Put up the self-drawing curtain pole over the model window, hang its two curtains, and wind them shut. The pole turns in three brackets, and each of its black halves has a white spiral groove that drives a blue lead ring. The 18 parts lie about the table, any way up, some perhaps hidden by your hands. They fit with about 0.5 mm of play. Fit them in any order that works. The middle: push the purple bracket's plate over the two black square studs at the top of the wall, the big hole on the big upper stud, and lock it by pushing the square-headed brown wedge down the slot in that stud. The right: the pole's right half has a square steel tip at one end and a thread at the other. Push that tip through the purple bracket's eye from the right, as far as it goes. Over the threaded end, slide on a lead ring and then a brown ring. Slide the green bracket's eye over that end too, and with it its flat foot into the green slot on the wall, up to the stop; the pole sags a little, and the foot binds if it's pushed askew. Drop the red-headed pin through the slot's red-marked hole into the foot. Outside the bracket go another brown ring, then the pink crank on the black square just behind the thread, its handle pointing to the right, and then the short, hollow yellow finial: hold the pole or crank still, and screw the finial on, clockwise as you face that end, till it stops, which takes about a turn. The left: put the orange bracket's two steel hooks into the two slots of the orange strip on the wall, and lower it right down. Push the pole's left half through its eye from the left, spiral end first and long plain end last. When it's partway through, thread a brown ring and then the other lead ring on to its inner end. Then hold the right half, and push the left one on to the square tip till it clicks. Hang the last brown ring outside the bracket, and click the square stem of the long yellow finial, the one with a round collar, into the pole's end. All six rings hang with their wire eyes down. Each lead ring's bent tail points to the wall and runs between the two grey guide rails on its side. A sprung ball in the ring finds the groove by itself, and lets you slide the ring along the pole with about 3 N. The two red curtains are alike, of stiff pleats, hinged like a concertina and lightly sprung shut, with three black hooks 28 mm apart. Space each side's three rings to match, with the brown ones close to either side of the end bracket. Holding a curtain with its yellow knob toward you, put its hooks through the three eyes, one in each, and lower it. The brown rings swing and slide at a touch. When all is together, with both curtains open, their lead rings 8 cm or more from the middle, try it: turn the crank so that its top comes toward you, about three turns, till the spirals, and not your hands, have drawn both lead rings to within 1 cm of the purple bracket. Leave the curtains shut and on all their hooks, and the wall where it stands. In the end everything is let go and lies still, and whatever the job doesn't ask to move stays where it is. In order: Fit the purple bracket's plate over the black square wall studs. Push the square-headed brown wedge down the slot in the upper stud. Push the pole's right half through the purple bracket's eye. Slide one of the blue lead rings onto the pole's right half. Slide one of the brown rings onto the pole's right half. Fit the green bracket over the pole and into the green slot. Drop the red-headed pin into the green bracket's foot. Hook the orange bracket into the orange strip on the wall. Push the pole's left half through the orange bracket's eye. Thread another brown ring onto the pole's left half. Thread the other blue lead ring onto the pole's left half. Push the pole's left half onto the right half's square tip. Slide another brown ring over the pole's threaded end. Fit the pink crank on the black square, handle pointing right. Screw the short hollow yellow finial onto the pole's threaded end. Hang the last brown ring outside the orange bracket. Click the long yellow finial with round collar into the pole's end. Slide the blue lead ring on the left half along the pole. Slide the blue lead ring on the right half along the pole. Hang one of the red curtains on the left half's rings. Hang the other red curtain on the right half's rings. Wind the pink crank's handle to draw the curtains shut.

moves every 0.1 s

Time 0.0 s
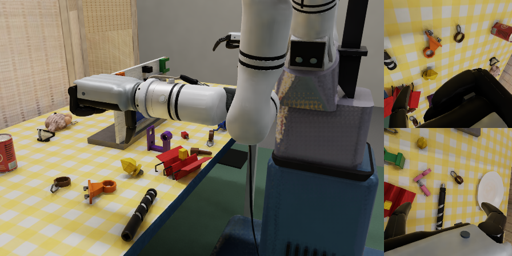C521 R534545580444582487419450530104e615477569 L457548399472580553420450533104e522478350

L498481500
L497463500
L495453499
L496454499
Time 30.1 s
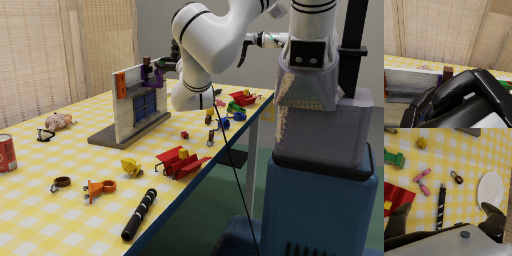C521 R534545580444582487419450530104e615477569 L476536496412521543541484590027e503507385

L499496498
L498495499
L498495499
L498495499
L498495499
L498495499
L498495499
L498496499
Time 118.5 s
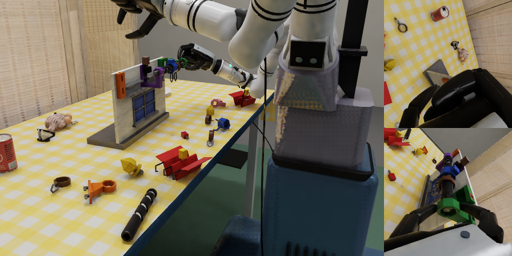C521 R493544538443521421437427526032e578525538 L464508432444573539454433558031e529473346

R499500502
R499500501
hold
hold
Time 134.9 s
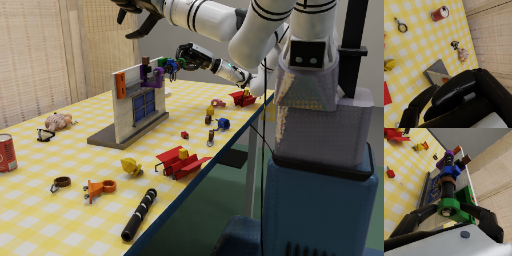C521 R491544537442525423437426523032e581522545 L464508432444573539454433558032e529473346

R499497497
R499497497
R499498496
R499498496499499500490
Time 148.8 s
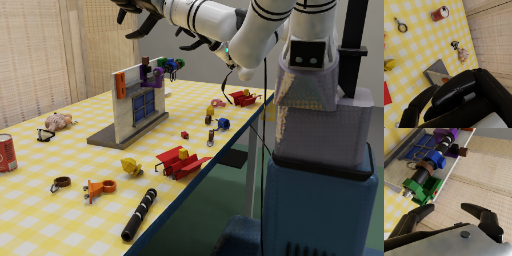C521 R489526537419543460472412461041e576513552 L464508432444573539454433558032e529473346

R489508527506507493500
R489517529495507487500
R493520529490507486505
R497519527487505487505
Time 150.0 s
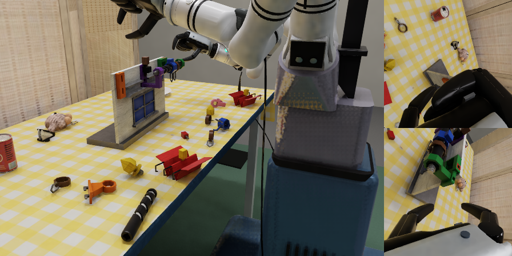C521 R488539554438545436435425509042e584512556 L464508432444573539454433558032e529473346

R500509504483502493500
R500508504483503493500
R499509500483504493500
R499509499483504493500
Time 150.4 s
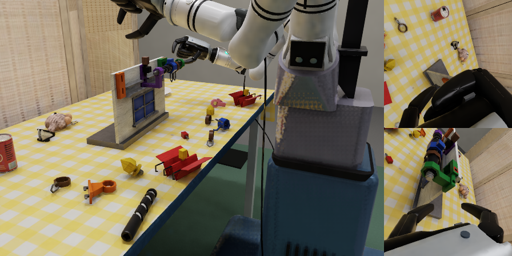C521 R488542553441533427429435528042e588512557 L464508432444573539454433558032e529473346

R498510497482504493500
R498510495482505493500
R499510493484505493500e519506496
R500509493486504494500e517507495
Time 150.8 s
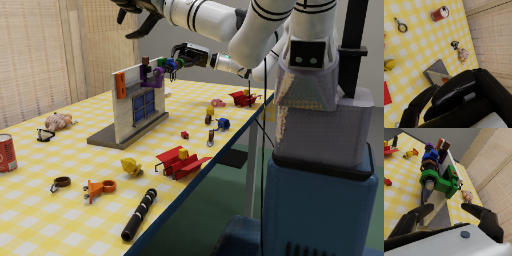C521 R488544549439520423426450545042e594513556 L464508432444573539454433558032e529473346

R499508494489504496500
R499508495491503496500
R500507497492503496500
R500507498493503497500
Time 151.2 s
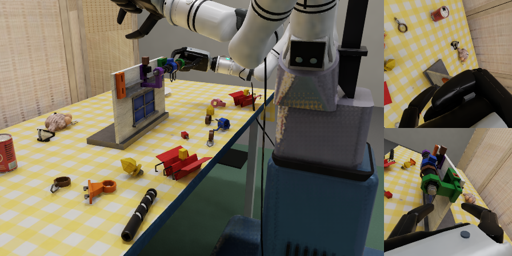C521 R488546546438513423426459553042e598515555 L464508432444573539454433558032e529473346

R499507497493503497500
R499507496493503497500
R500505498495502497500
R500505501498501498500
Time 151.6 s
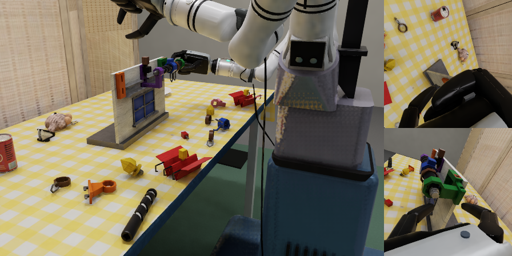C521 R487547544436508423426465558042e599516554 L464508432444573539454433558032e529473346

R500504504
R500503504
R500502502
R500502502
R500503502
R500503503
R500503503
R500503503
R500503503
R500503502
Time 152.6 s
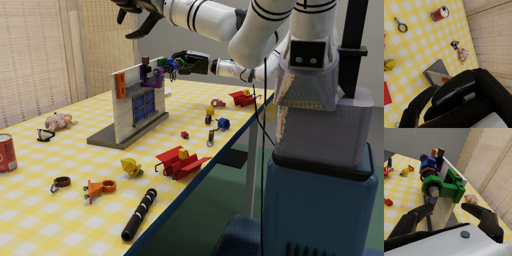C521 R488548544436508424426465558043e599516554 L464508432444573539454433558032e529473346

R500503502
R500502502
R500502502
R498501498
R497501494
R496501491
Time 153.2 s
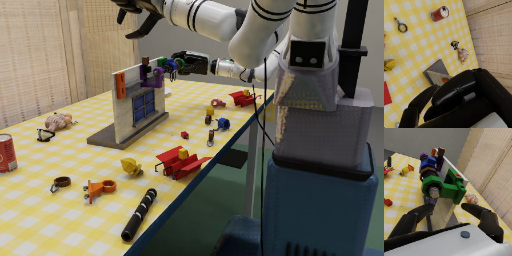C521 R487548543436509424426465558043e599517553 L464508432444573539454433558032e529473346

R497501492
R498501496
R499501498
R499501498
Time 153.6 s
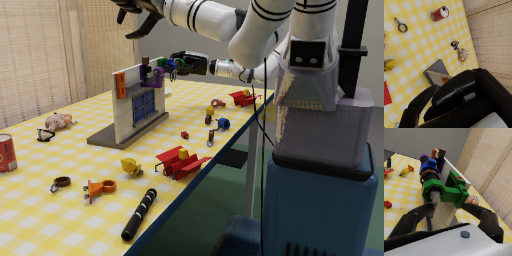C521 R486548541436509424426465558043e599518552 L464508432444573539454433558032e529473346

R498500496
R498500497
R499502498
R500503499
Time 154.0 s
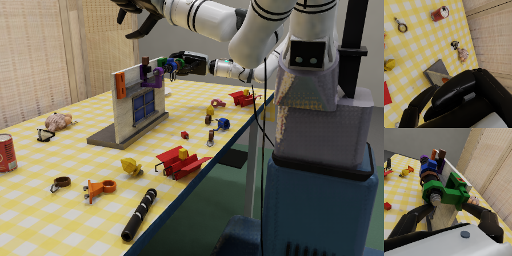C521 R486547539436509424426465558043e599518552 L464508432444573539454433558032e529473346

R500504500
R500504499
R499502498
R499499497
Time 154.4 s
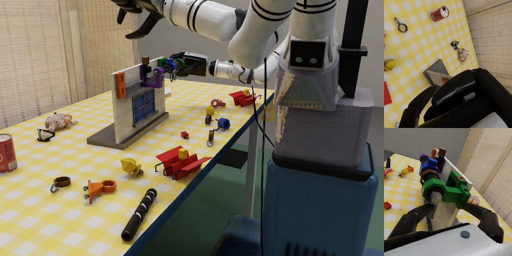C521 R485548539436509424426465558043e598518551 L464508432444573539454433558032e529473346

R499499498
hold
hold
hold
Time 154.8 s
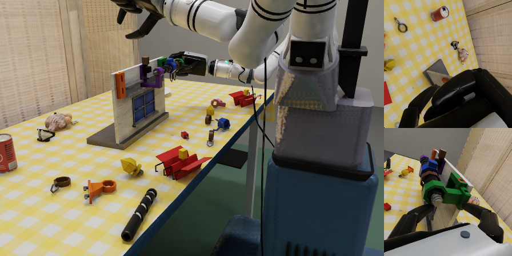C521 R485548539436509424426465558043e598518551 L464508432444573539454433558032e529473346

hold
hold
hold
R500499501
R500499500
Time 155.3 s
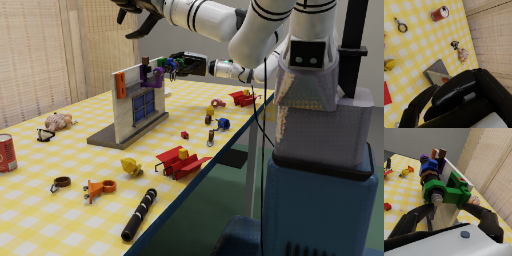C521 R485548539436509424426466558043e599518551 L464508432444573539454433558032e529473346

R500501499
R500502499
R499502498
R499500497
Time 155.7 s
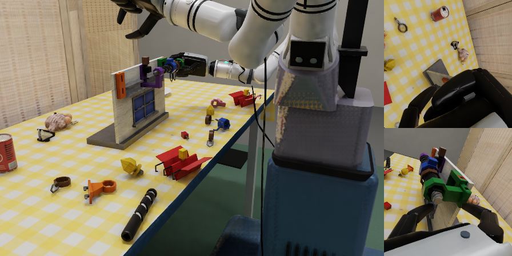C521 R485549539436509424426466558043e599519551 L464508432444573539454433558032e529473346

R499498496
R499498496
R499499497
R500499498
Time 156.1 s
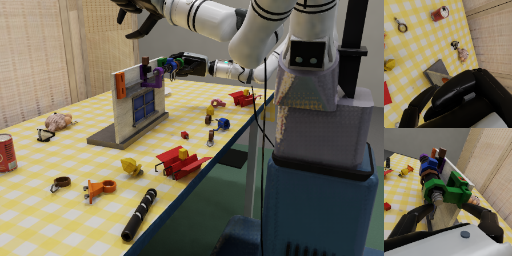C521 R485548538436509424426466558043e598519551 L464508432444573539454433558032e529473346

R500499498
R500499498
R500500498
R499500498
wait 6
R500499499
R501498499
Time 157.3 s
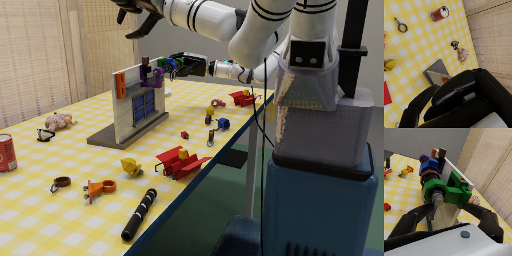C521 R485548538436509424426466558043e598519551 L464508432444573539454433558032e529473346

R501497500
R501498502
R501501503
R501503503
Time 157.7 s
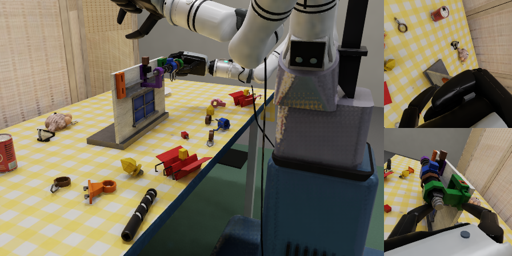C521 R485547537436509424426466558043e599519551 L464508432444573539454433558032e529473346

R501505503
R500504502
R500502501
R500499502
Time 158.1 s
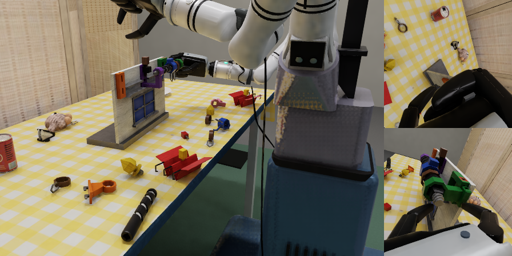C521 R485549538436509424426466558043e598519551 L464508432444573539454433558032e529473346

R500499502
R500499502
R500499503
R501500503
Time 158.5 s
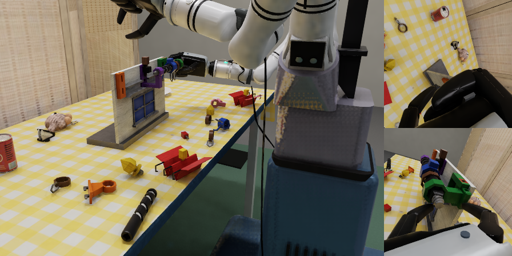C521 R485548537436509423426466558043e598519551 L464508432444573539454433558032e529473346

R501500503
R501500503
R501501503
R501501504
R501501504
R501501503
R501501503
R501501503
R501501503
R501501503
R501500503
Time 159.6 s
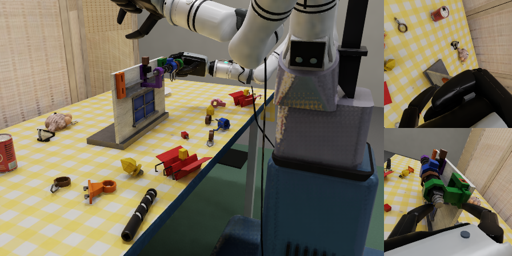C521 R485548538436509424426466558043e598519551 L464508432444573539454433558032e529473346

R501500502
hold
hold
R500499501
R500498501
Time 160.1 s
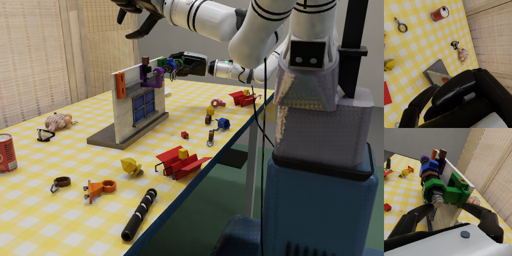C521 R485548538436509424426466558043e599519551 L464508432444573539454433558032e529473346

R499500500
R499502500
R499503499
R499501497
